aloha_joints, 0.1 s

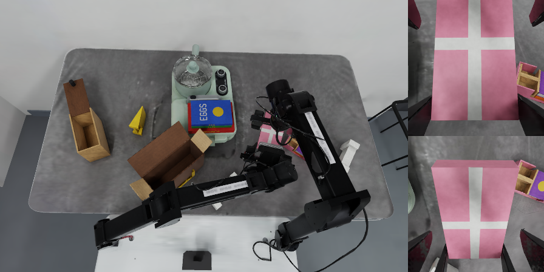R joints 14 96 97 -79 8 28, 343 -248 208, 20 -14 -97, -26 -96 8, 85. L joints -74 140 124 -30 -44 -41, 300 -240 144, 81 -26 -52, -26 -96 7, 75. Camera 4 11 941, 39 -3 -92, 2 -100 4
[-1.284, 2.439, 2.162, -0.528, -0.775, -0.707, 0.87, 0.236, 1.672, 1.693, -1.370, 0.131, 0.493, 0.99]

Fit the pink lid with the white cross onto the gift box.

[-1.284, 2.439, 2.162, -0.528, -0.775, -0.707, 0.39, 0.220, 1.677, 1.600, -1.265, 0.126, 0.479, 1.00]
